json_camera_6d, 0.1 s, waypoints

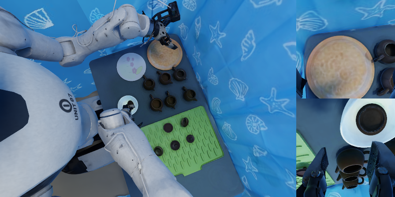R -87 78 728, 13 -4 99, -25 -97 -1, 57. L 122 -303 676, 80 -6 60, 21 96 -19, 120. Camera 821, 1 -18 -98
{"right": {"position": [-0.087, 0.078, 0.728], "rotation": [-0.959, 0.249, 0.133, -0.253, -0.968, -0.011], "gripper": 0.057}, "left": {"position": [0.122, -0.303, 0.676], "rotation": [0.561, -0.278, -0.780, 0.211, 0.959, -0.190], "gripper": 0.120}}

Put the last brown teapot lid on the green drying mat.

{"right": {"position": [-0.096, 0.067, 0.731], "rotation": [-0.961, 0.249, 0.120, -0.252, -0.968, -0.005], "gripper": 0.056}, "left": {"position": [0.122, -0.303, 0.676], "rotation": [0.561, -0.278, -0.780, 0.211, 0.959, -0.190], "gripper": 0.120}}
